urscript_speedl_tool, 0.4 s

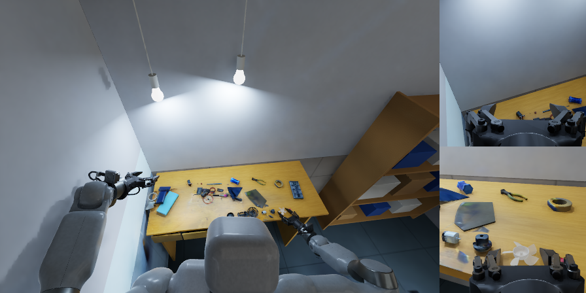R 446 1202 572, -38 41 83, 91 0 42, 64. L -315 694 503, 24 59 77, 96 -3 -27, 89. Camera 1212, 1 71 70, 100 -1 0

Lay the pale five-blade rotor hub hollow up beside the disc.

speedl(in_tool([0.059, 0.000, -0.075, 0.01, -0.01, 0.00]), a=5) # right
rq_move(70) # right
speedl(in_tool([0.000, 0.000, 0.000, 0.00, 0.00, 0.00]), a=5) # left
rq_move(0) # left
